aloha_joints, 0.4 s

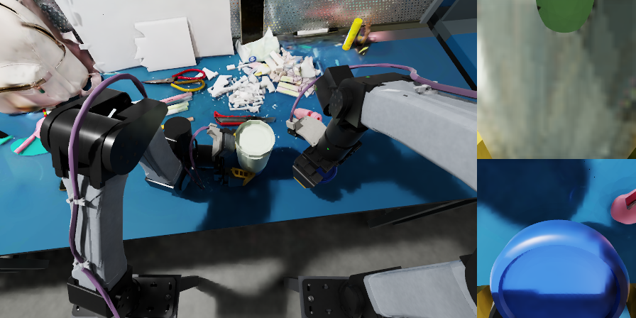R joints 10 95 60 -56 0 -31, 272 -184 67, -1 0 -100, 65 -76 0, 89. L joints -17 133 40 80 74 12, 300 -26 46, -3 -100 -6, -100 2 2, 76. Camera 52 -5 572, 42 1 -91, 1 -100 -1
[-0.292, 2.326, 0.695, 1.389, 1.296, 0.218, 0.82, 0.174, 1.651, 1.055, -0.979, -0.001, -0.542, 0.96]

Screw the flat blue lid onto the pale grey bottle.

[-0.292, 2.326, 0.695, 1.389, 1.297, 0.218, 0.39, 0.281, 1.633, 1.438, -1.414, 0.000, -0.779, 0.53]
